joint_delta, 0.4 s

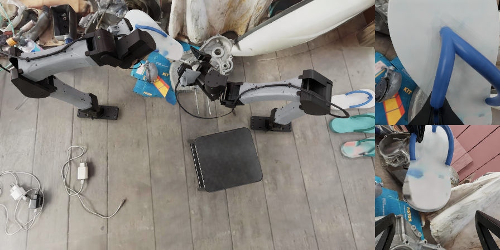R joints 81 92 53 32 41 -44, 178 0 248, 76 64 -10, 48 -45 75, 97. L joints -70 84 85 -62 -42 -96, 219 159 277, 75 -12 -65, 35 -75 56, 5. Camera -204 -29 890, 19 1 -98, 7 -100 0

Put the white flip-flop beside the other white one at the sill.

R467573560505469566501 L493497506498468489495
